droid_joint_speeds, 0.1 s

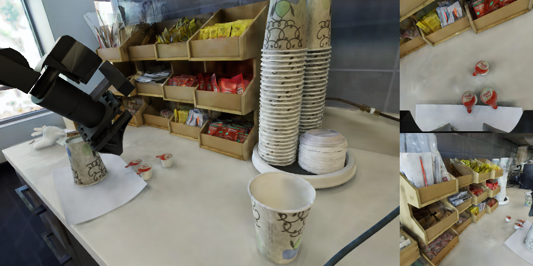R joints -11 92 81 -36 -16 14, 414 -24 107, 70 15 -70, -17 -92 -36, 46. Camera 206 -502 320, 67 63 -39, 66 -75 -10

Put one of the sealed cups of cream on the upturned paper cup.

[0.01, 0.05, 0.02, 0.01, 0.07, -0.24, 0.36]
